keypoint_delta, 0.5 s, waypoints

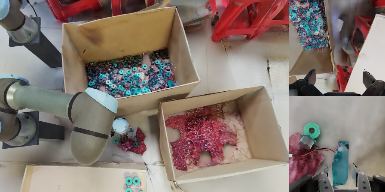R -123 1276 93, 0 100 0, -16 0 99, 44. L -280 479 695, 48 87 4, -9 0 100, 88. Camera 1304, 0 97 25, 100 0 0

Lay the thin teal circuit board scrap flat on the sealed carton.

R500517500501500496500500505
